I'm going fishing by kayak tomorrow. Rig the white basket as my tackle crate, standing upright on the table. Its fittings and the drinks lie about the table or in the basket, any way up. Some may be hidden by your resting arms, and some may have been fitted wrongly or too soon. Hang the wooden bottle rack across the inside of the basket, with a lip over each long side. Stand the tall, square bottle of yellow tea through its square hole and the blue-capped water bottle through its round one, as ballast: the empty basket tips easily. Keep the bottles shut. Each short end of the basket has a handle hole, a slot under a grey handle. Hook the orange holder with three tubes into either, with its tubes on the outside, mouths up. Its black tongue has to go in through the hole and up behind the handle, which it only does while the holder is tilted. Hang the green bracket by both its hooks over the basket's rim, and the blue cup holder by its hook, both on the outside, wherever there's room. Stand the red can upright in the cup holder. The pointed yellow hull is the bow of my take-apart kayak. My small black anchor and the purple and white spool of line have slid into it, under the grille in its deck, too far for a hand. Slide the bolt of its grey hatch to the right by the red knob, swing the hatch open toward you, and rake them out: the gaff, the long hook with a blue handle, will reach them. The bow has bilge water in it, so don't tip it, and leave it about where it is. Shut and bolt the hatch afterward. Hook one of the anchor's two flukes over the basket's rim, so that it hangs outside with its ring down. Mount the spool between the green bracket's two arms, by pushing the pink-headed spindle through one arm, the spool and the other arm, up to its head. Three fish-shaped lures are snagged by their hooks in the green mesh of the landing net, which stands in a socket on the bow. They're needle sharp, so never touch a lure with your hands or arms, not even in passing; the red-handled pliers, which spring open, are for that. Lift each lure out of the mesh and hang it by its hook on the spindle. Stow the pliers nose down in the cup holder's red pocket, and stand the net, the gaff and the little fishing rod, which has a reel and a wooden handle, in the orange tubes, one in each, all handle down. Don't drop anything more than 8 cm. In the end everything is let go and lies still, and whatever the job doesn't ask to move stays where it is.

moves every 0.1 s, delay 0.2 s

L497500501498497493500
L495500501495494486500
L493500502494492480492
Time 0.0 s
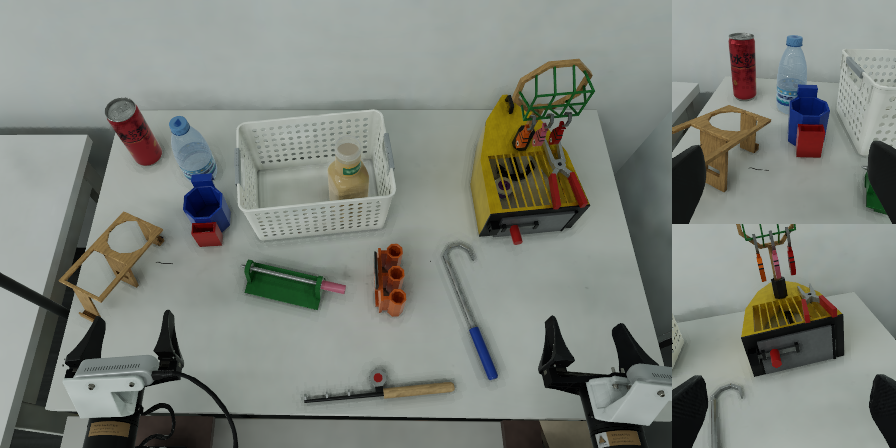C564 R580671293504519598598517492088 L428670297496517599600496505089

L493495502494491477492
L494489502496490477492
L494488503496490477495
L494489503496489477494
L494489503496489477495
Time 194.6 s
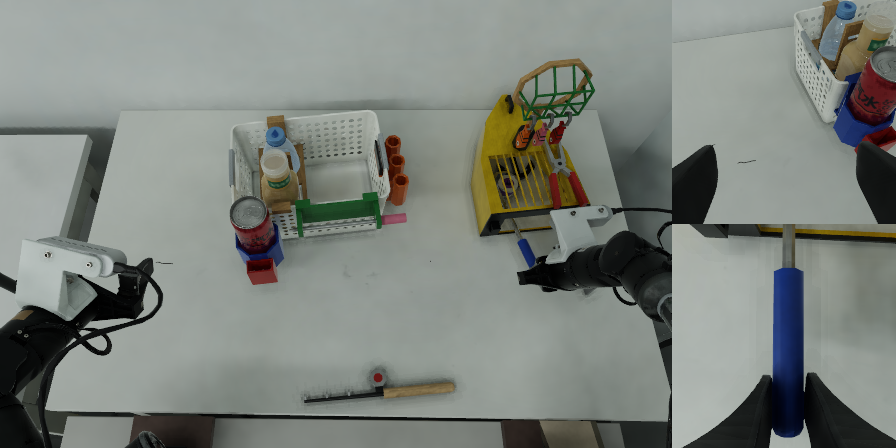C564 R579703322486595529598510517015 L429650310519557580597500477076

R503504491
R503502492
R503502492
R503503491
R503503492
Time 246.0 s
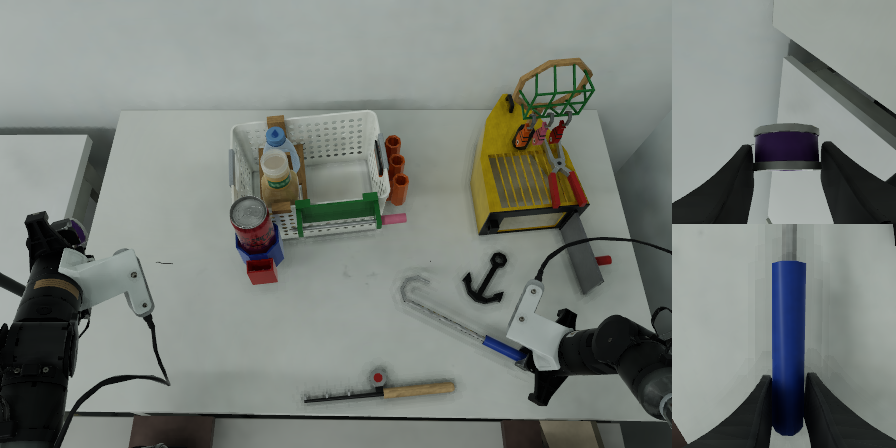C564 R570708289479597515549498587015 L409652320468554578508583445036

R498501497
R499501498
hold
hold
hold
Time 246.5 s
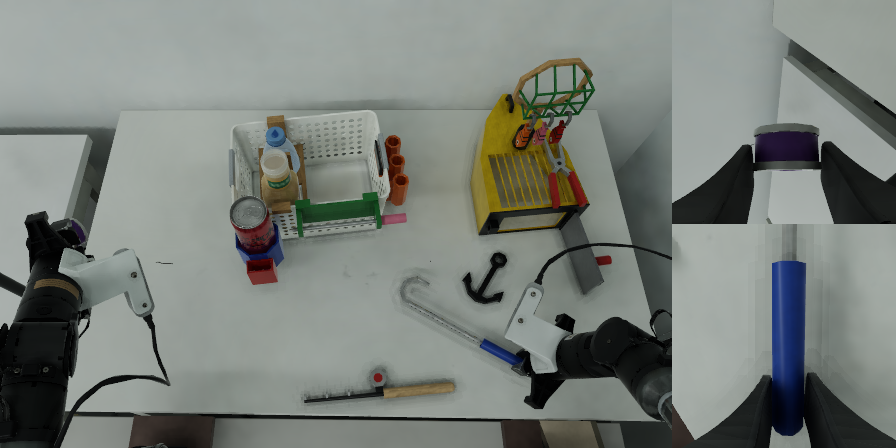C564 R568709287477596513552501585015 L409652320468554578508583445036

R500504500
R500507501
R500509501
R500509501500498500490
R500507500
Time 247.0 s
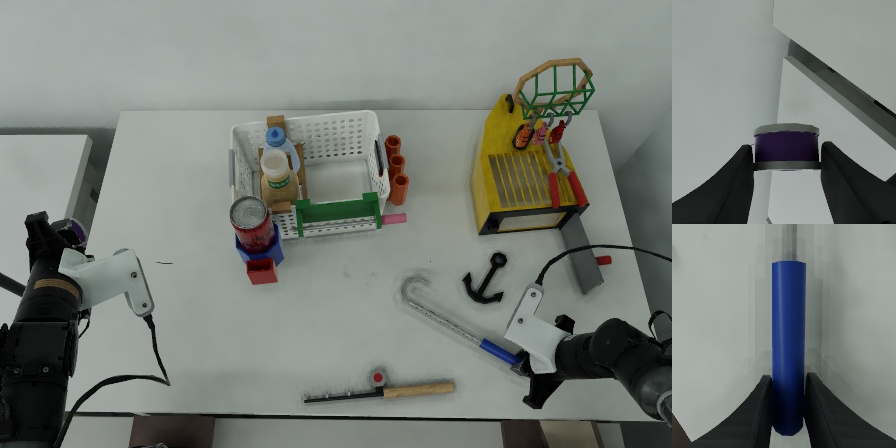C564 R569710288477596514554501584015 L409652320468554578508583445036

R500507500
R500508500
R500507499
R500504499500498500520
R500502499500498500520
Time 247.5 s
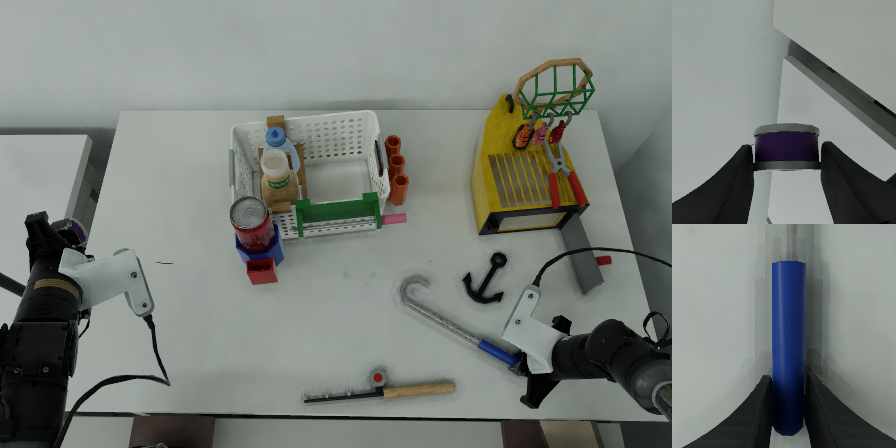C564 R569713288477596514553500585015 L409652320468554578508583445036

R500501499500498500514
hold
hold
hold
hold
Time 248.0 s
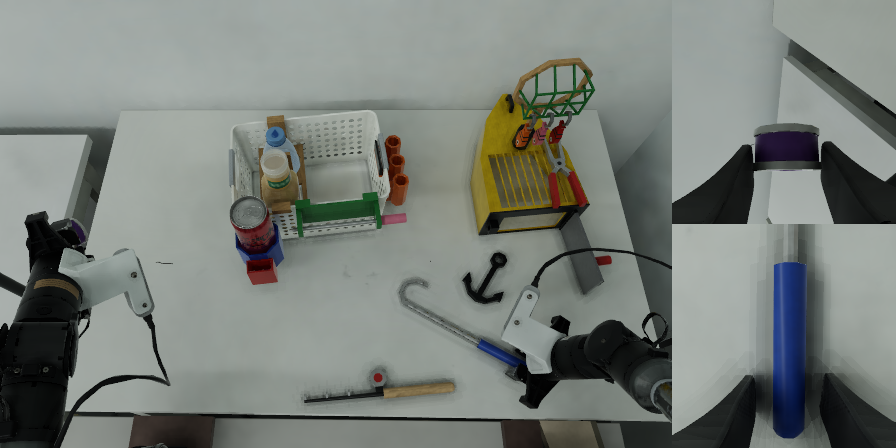C564 R568713288477596514552500585034 L409652320468554578508583445036

hold
hold
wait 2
R503489498
R506478496
R506467498500497498500
